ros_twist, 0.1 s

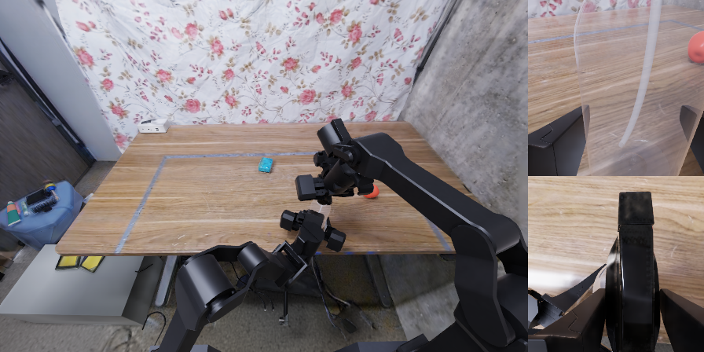R 381 -135 178, 37 4 -93, 10 -100 0, 33. L 383 -129 66, 86 -45 -24, -47 -88 -1, 53. Camera 10 33 644, 69 1 -72, -1 -100 -2

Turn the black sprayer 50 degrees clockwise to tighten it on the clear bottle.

right_twist: {linear: {x: 0.000, y: 0.000, z: 0.000}, angular: {x: 0.00, y: 0.00, z: 0.00}}
right_gripper: {position: 0.000}
left_twist: {linear: {x: 0.000, y: 0.000, z: 0.000}, angular: {x: 0.00, y: 0.00, z: 0.00}}
left_gripper: {position: 0.012}
